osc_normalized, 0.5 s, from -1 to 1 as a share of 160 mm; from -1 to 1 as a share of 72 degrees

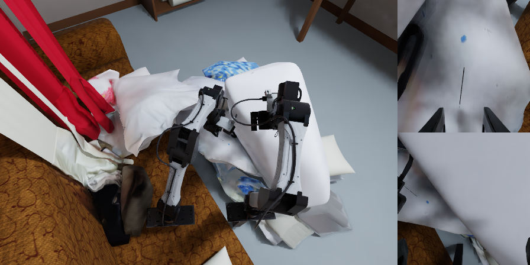R 271 -225 295, 44 1 -90, -1 -100 -2, 98. L 350 -63 108, -17 -25 -95, -84 54 1, 32. Camera -146 49 975, 50 -2 -87, -6 -100 -1

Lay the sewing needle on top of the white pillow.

[0.000, 0.000, 0.000, 0.000, 0.000, 0.000, -1.00, 0.001, -0.006, -0.012, -0.001, -0.003, 0.000, 0.40]
